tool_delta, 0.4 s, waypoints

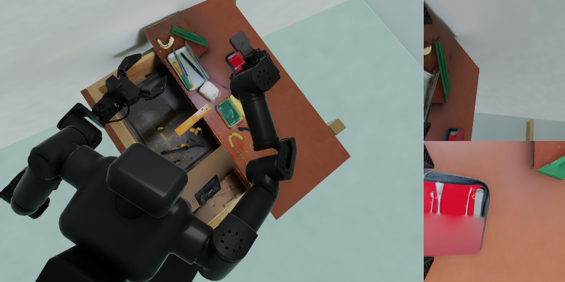R 114 1359 388, -17 96 22, 77 0 63, 100. L -192 1242 371, 61 28 74, 77 1 -64, 108. Camera 1539, 0 100 8, 100 0 0

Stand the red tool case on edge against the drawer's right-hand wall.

R512500469500500501459
